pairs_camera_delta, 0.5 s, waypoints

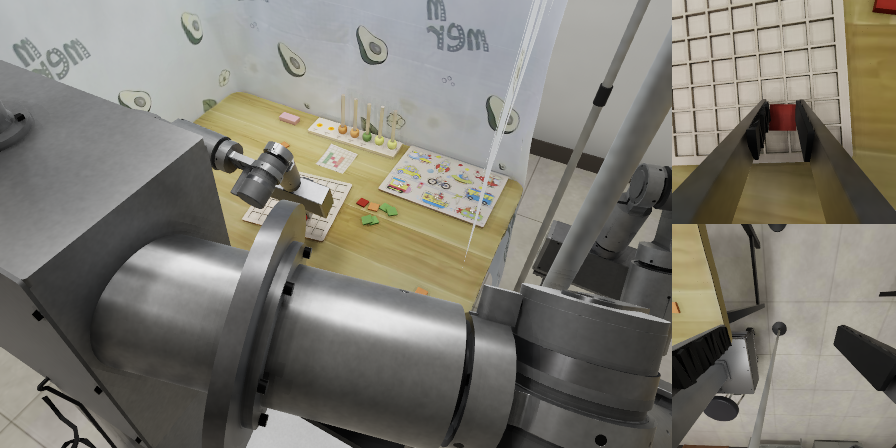R 411 146 865, 1 66 75, 87 37 -34, 96. L -78 -31 1213, 11 35 93, 91 35 -24, 23. Camera 890, -1 -69 -72

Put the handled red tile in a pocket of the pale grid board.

L: position x=-11 y=-6 z=+5 rotation rx=+1.8 ry=-3.0 rz=-3.8 grip=-12
